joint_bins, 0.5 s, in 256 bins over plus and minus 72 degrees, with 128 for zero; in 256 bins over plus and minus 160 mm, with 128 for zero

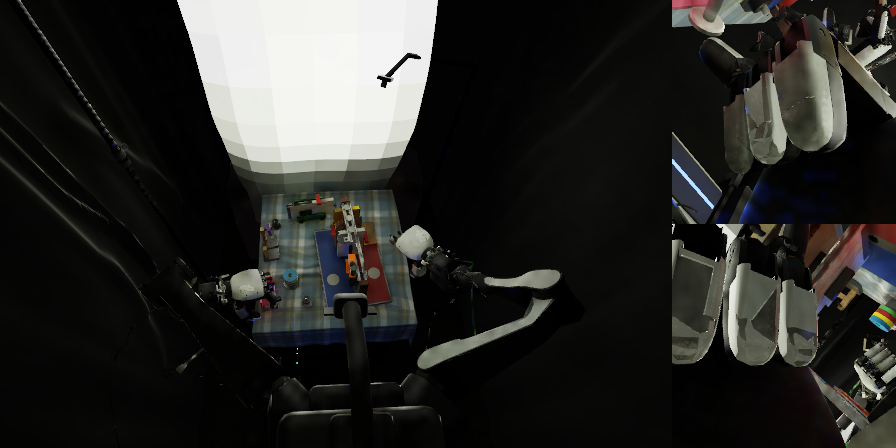R joints -55 -38 46 6 44 -73, 404 -204 84, 2 43 -90, -85 -46 -24, 93, tips 37 135 71, 40 13 87, 26 79 3, 39 82 -12, 57 74 -22. L joints 88 -49 70 32 -93 31, 254 232 50, -49 -44 -75, 45 -87 21, 37, tips 23 -104 81, 24 -45 86, 19 -76 14, 35 -76 4, 52 -75 -7. Camera -126 46 1162, 52 -3 -85, -4 -100 1

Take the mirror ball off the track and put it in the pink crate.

128 128 128 128 128 128 255 128 128 128 128 128 128 128 128 128 128 128 128 128 128 128 96 133 124 158 160 107 115 128 128 128 128 128 128 128 128 128 128 128 128 128 128 128
